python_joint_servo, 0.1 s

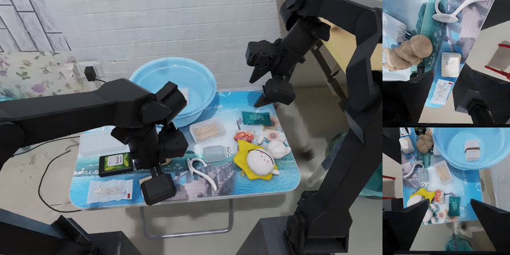R joints -5 103 88 -74 -24 -88, 337 -187 146, 3 40 -92, 99 -11 -1, 85. L joints -41 83 51 -59 0 32, 168 83 63, -2 0 -100, -95 -30 1, 71. Camera -97 9 578, 61 -4 -79, -8 -100 -1
right.servo_j([-0.079, 1.803, 1.534, -1.300, -0.415, -1.535])
right.gripper.move(0.085)
left.servo_j([-0.713, 1.452, 0.887, -1.021, 0.009, 0.550])
left.gripper.move(0.071)

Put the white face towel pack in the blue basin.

left.servo_j([-0.709, 1.490, 0.828, -0.925, 0.009, 0.560])
